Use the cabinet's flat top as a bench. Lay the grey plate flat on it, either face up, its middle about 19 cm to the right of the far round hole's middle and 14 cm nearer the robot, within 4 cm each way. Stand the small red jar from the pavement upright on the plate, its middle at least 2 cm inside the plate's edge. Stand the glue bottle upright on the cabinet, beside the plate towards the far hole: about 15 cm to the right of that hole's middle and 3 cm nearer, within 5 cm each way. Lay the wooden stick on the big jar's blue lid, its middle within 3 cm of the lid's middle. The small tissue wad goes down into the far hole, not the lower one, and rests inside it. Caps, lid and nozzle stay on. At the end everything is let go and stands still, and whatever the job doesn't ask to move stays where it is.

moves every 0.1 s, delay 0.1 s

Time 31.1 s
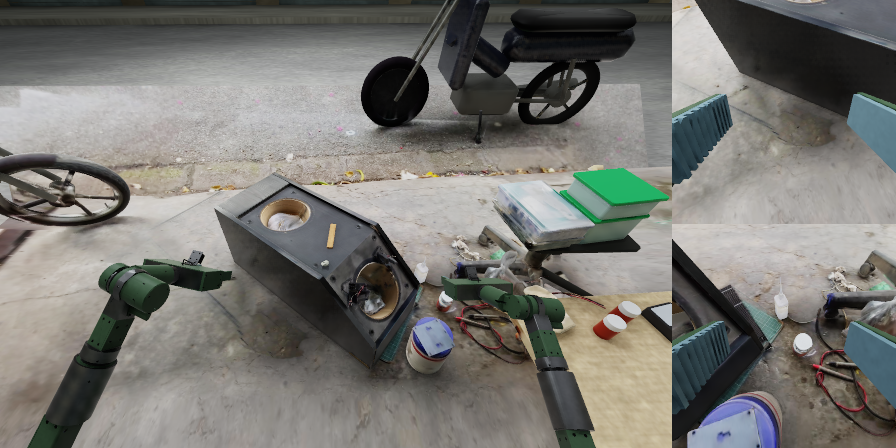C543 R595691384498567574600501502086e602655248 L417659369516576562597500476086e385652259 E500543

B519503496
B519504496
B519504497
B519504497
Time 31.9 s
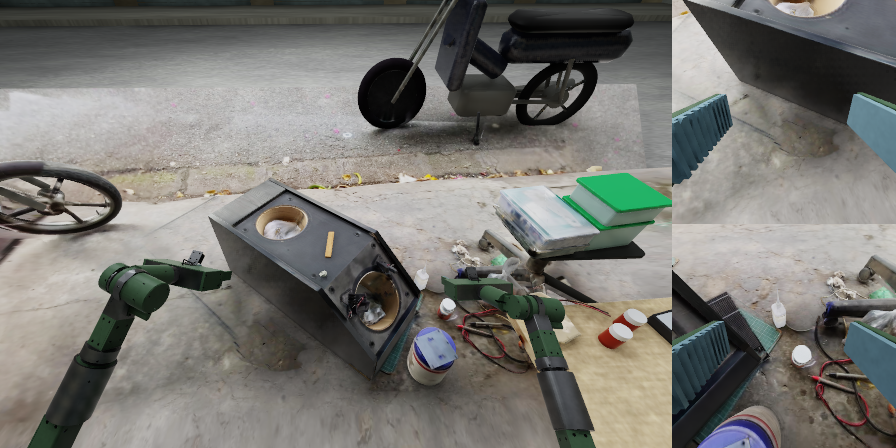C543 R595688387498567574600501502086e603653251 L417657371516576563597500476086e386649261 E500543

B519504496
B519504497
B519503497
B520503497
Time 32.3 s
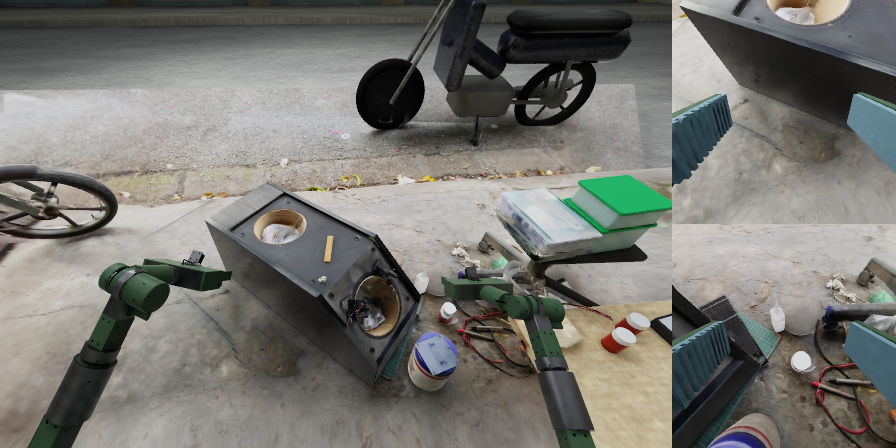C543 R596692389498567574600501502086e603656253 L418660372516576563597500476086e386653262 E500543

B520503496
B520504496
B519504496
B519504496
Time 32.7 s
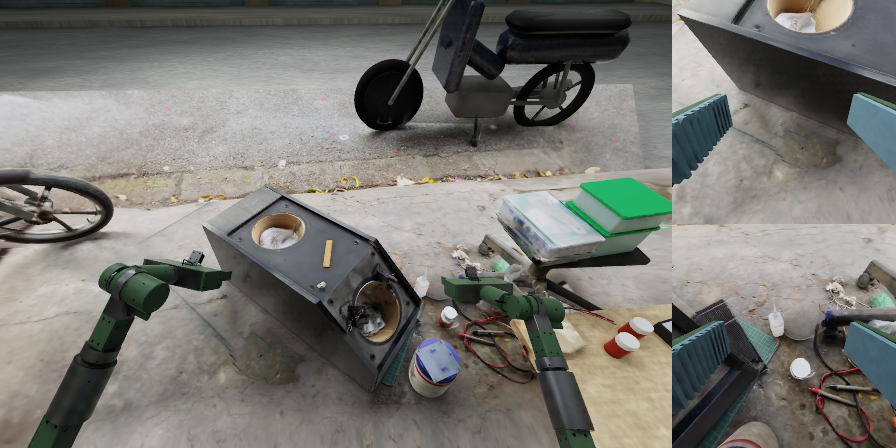C543 R594688390496567574600501504086e605653254 L417657371514576563598500478086e387650260 E500543

B519503497
B519503497
B519503497
B519504496
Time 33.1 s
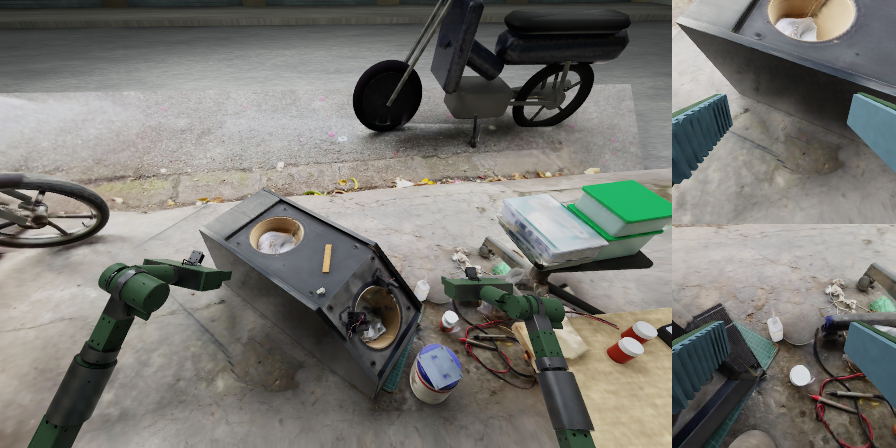C544 R595692386498567574600501502086e602656250 L417660371516576562597500475086e385653261 E500543

B519504496
B519504496
B519503496
B519503497
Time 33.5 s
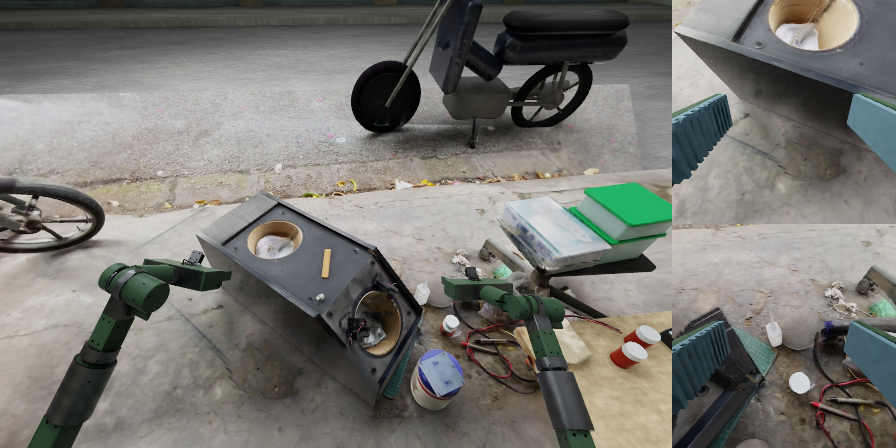C543 R595689387498567574600501502086e602654251 L417657372516576562597500475086e385650262 E500543

B519503497
B519504497
B519504496
B519504496
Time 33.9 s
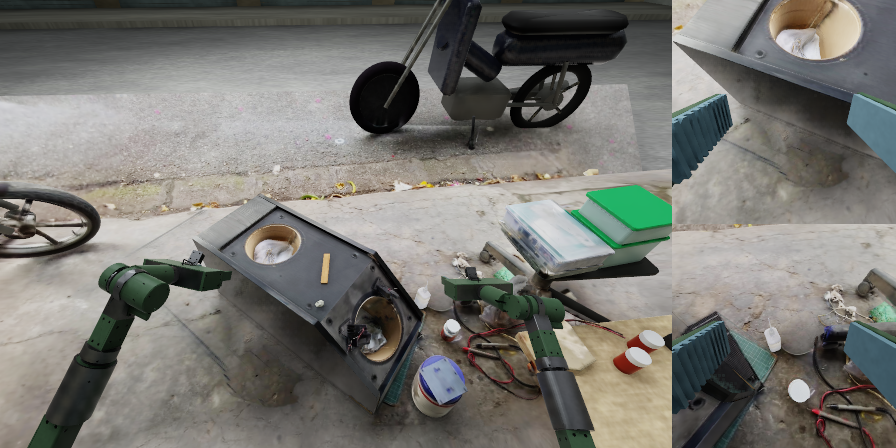C543 R599691387498567574600501503086e607656251 L421659371515576563597500476086e389652260 E500543

B519503496
B519503496
B519503497
B519504497
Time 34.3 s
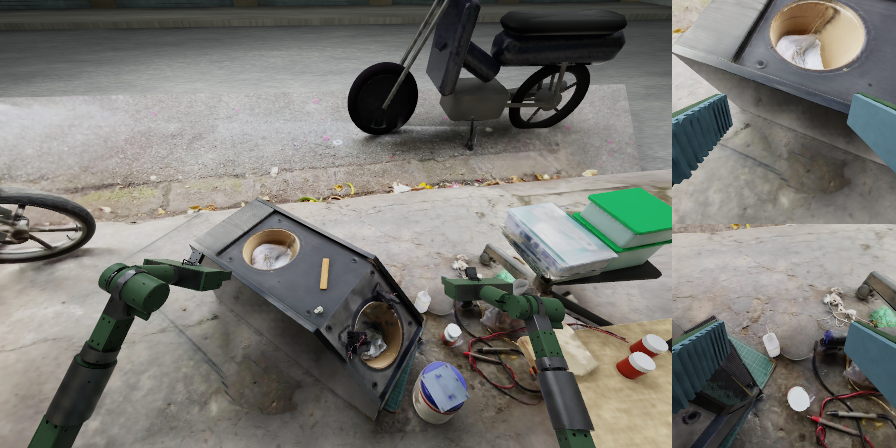C544 R597689386499567574600501501086e603653250 L419657372516576562597500475086e386650262 E500543

B519504497
B519504496
B514503497
B509502498
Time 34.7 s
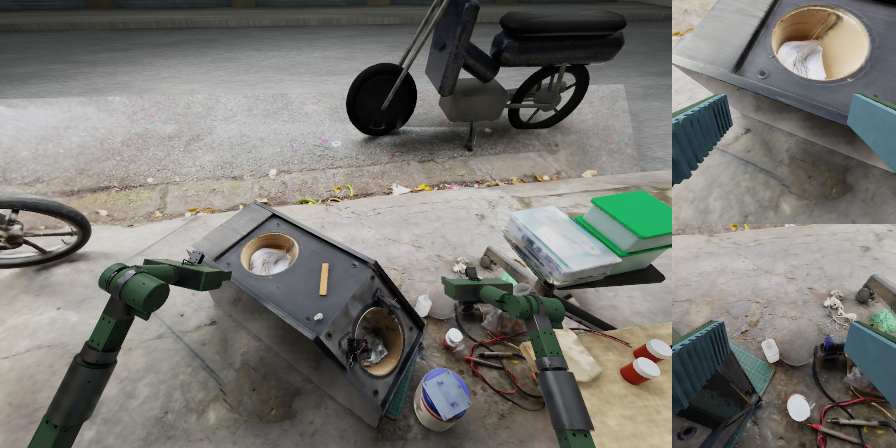C544 R596692388498567574600501502086e604656251 L418660371516576562597500476086e386653261 E500543

B505501499
hold
hold
hold
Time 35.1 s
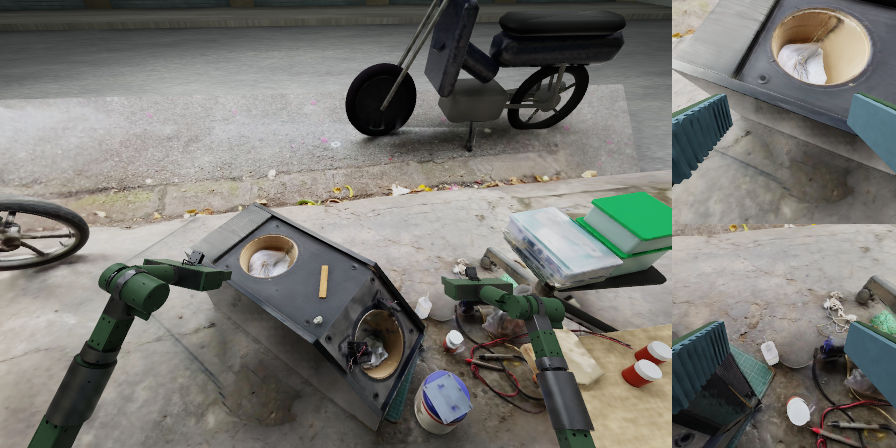C543 R598687393497567574600501504086e608651257 L420655375515576563597500477086e390648264 E500543

hold
R499503500500496500487 L509496500500499500470
R499505501500493500487 L519492500499499501470
R499508502501488500500 L535486500499497500486
R498510502502483501500 L548481500499496500500
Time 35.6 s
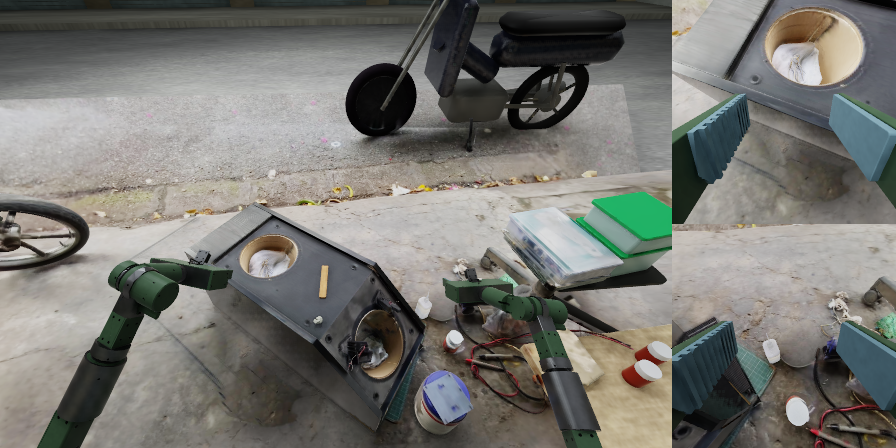C543 R597689393491568573599501512074e613651257 L426653374513577562598500479059e396648267 E500543

R500513503502479501500 L556478500498496500500
R499515503501476500500 L560474501498495500500
R500512503501479500500 L561474500499495500500
R500510503501482501500 L561474500499495500500
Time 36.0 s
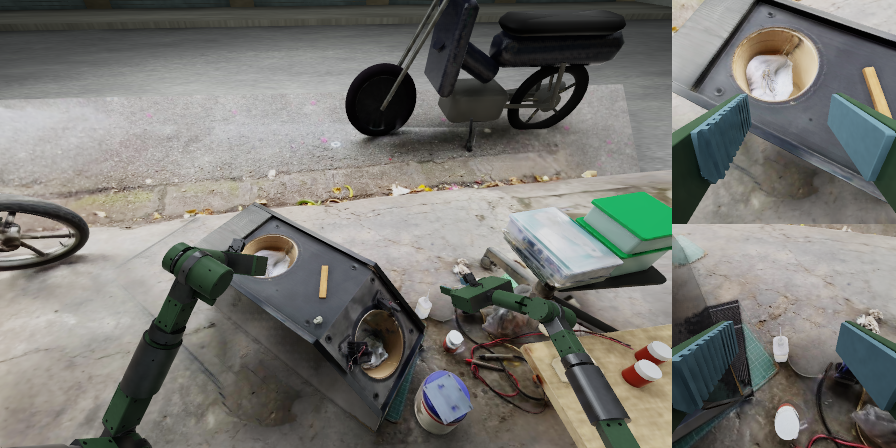C543 R596695393467566567590500544074e628646261 L450644374509579560599500486057e417645278 E500543

R499508503501487501500 L562475499498495501500
R500504503501491501500 L561474500498495501500e542474528
R500502501500495501500 L557475500498496500500e532473529
L552477501499496500500
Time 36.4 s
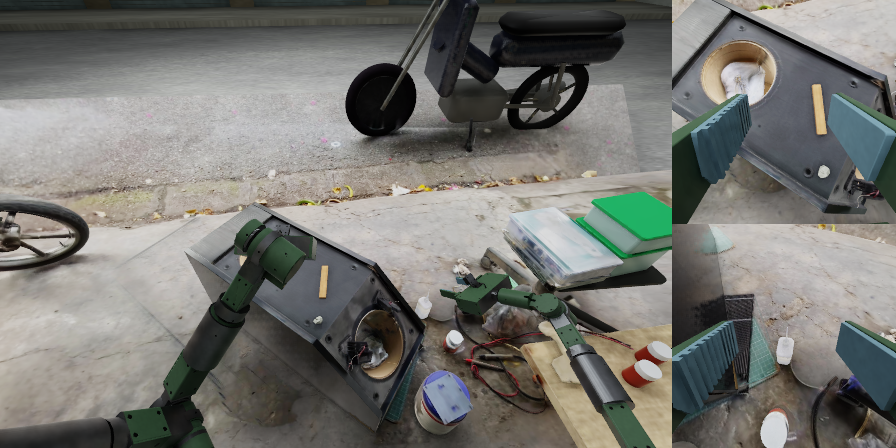C543 R595698394454564561580500560074e632643266 L476634375503581558600500494057e437636289 E500543

L538484500499497500500
L527488500499498500500e508483518
L513495500e497490515
L502498501
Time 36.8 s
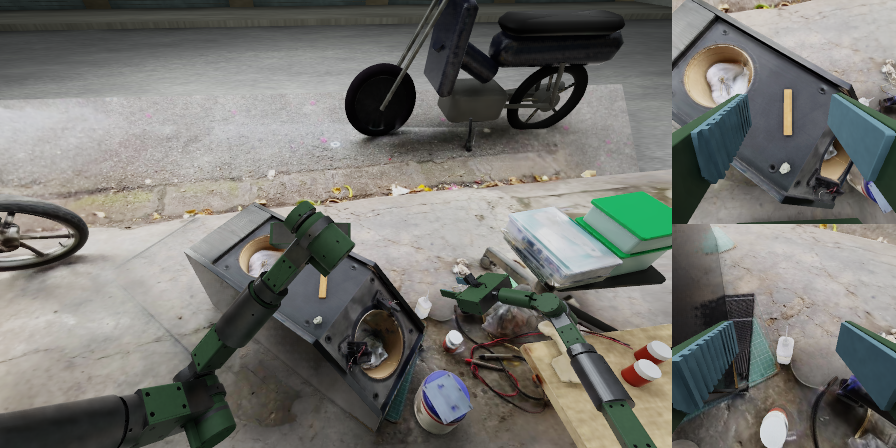C543 R595698394454564561580501560074e632643267 L492627375502582557600499499057e446627296 E500543

hold
hold
R500507500e500507499 L499507500e499508500
R500514500e500515499 L500514500e499515500
R500518500e500518500 L500518500e499518500
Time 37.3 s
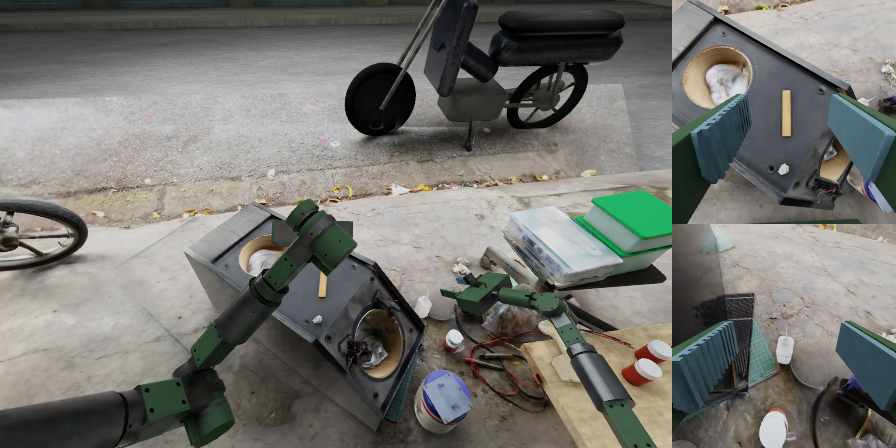C543 R595699394454564561580501560074e632644267 L492627375501582557600499498057e446627297 E500543

R500518500e500518499 L500518500e499518499
R500518500e500518499 L500517500e500518499
R500518500e500518499 L500517500e500518499
R500518500e500518499 L500518500e499518499
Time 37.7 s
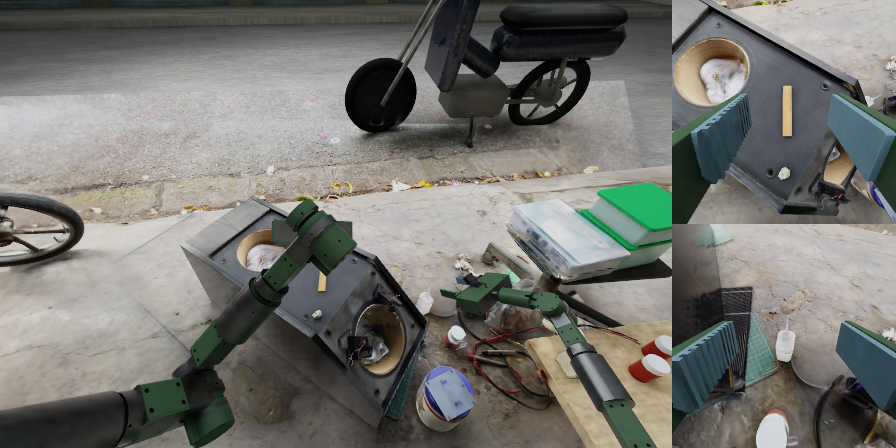C544 R594702390454564561580501559074e629648262 L491631371502582557600500498057e443631294 E500543

R500518500e500518499 L500518500e499518500
R500518500e500518499 L500518500e499518500
R500518500e500518499 L501518500e500518499
R500517500e500518499 L500518500e500518499
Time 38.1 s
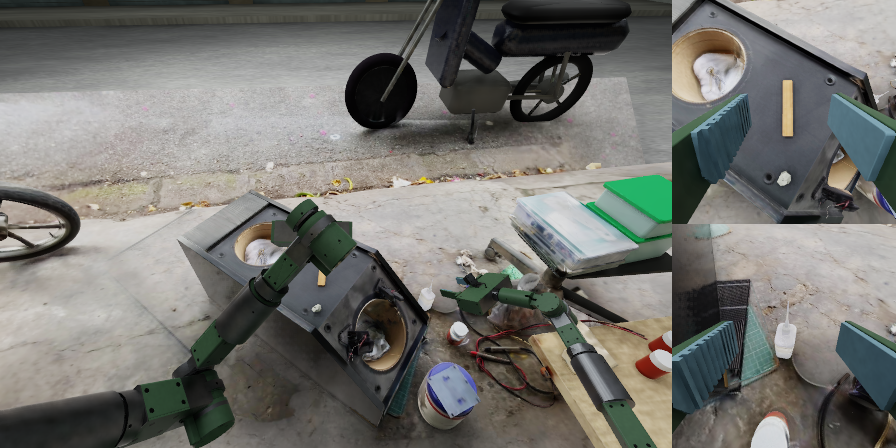C543 R594702390454564561580501560074e629647262 L490630371502582557600500498057e443630294 E500543

R500517500e500518499 L500518500e499518499
R500518500e500518499 L500517500e500518500
R500518500e500518499 L500518500e500518500
R500518500e500518499 L500518500e499518499
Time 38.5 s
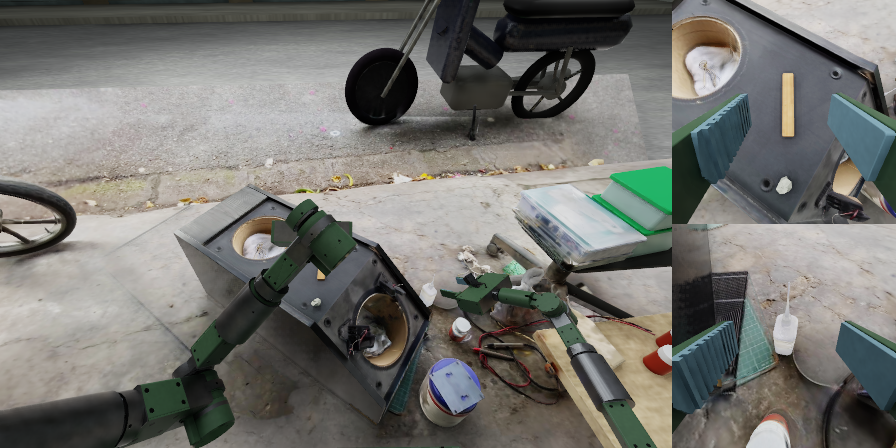C543 R592702388454564561580501559074e627647260 L488631370502582557600500498057e441630292 E500543

R500518500e500518499 L500517499e499518499
R500512500e500512499 L501512499e500512500
R500506500e500506499 L500506500e500506499
R500503500e501503499 L500503500e500504500
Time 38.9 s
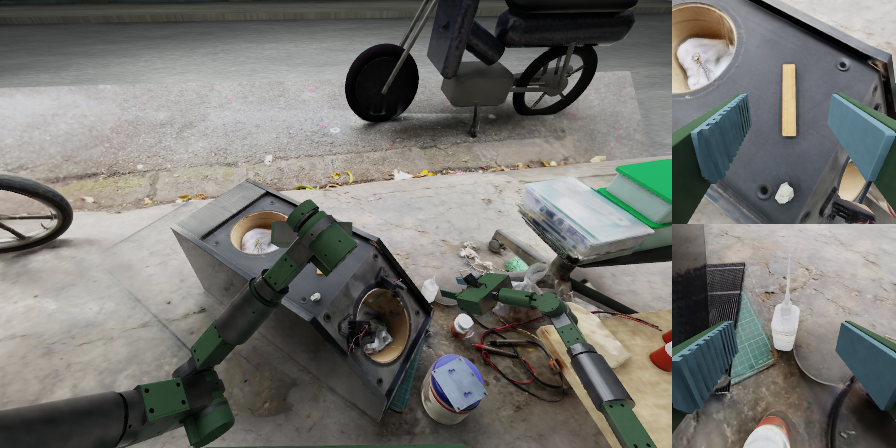C543 R591701389454565561580501559074e627646262 L488629371501582557600500498057e440629293 E500543

R500503500e501504499 L500503500e500504501
R500502500e501505499 L500503500e500505501
R500502500e501506499 L500503500e501505501
R500504500e500505499 L500503500e500504500
